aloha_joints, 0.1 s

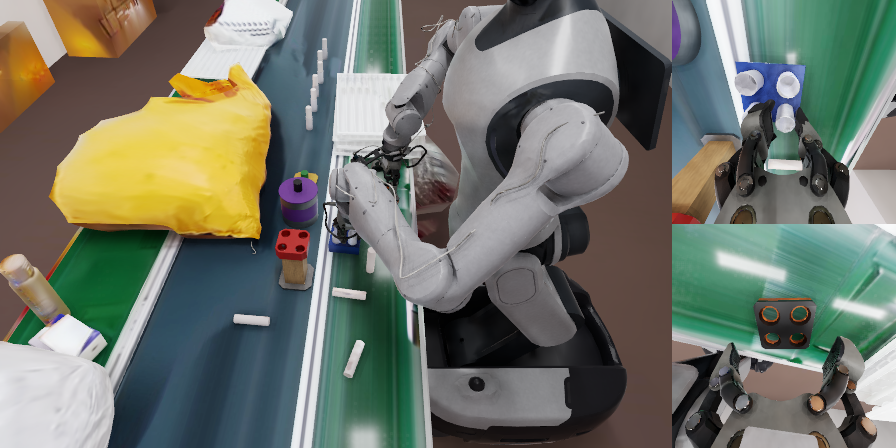R joints -84 -24 44 -132 -41 45 66, 201 -234 51, 13 3 -99, 24 -97 0, 117. L joints 40 -72 -15 -92 48 -27 -71, 306 -24 53, -2 -26 -96, -100 7 0, 25. Camera 357 755 919, 0 -69 -73, -100 1 0
[0.697, -1.256, -0.270, -1.600, 0.831, -0.478, -1.232, 0.21, -1.458, -0.425, 0.774, -2.305, -0.713, 0.782, 1.147, 0.97]

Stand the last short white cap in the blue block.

[0.668, -1.255, -0.224, -1.589, 0.821, -0.460, -1.198, 0.00, -1.458, -0.425, 0.774, -2.305, -0.713, 0.782, 1.147, 0.98]
